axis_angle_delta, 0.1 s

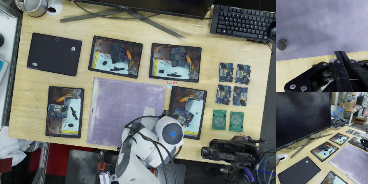R 387 -131 40, -3 0 -100, 99 -15 -3, 6. Camera 522 1 1103, -1 0 -100, 13 -99 0

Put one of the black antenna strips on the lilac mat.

position: -4.7 5.9 0.4; rotation: -0.01 -0.24 0.97 8.1; gripper: 0.0
